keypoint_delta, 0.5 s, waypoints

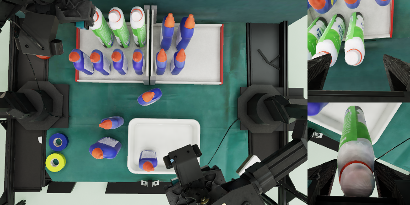R 111 585 -201, -1 100 -1, 93 2 36, 45. L -201 512 221, 2 100 2, -99 2 14, 67. Camera 854, 2 100 3, 100 -2 0

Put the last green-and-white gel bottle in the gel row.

R461487550558502508456499496 L463513345512501538503500479
